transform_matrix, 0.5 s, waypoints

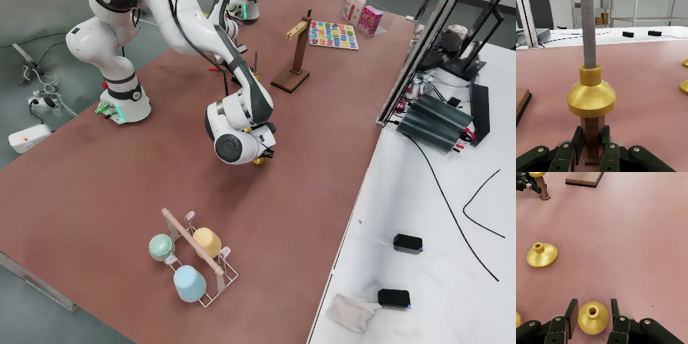R 598 -508 96, -4 72 -69, 99 10 4, 40. L 370 -119 33, 90 -29 -32, -30 -95 1, 25. Camera 848 -1136 859, -22 56 -80, 89 45 7
right matrix: -0.094 0.995 -0.044 0.598 0.688 0.097 0.719 -0.508 0.719 0.037 -0.694 0.096; gripper: 0.040
left matrix: 0.312 -0.303 0.901 0.370 -0.087 -0.953 -0.290 -0.119 0.946 0.013 -0.324 0.033; gripper: 0.025

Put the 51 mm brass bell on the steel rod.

right matrix: -0.092 0.992 -0.086 0.596 0.701 0.125 0.702 -0.519 0.707 0.004 -0.707 0.094
left matrix: 0.328 -0.305 0.894 0.370 -0.090 -0.952 -0.292 -0.119 0.940 0.015 -0.340 0.034; gripper: 0.000
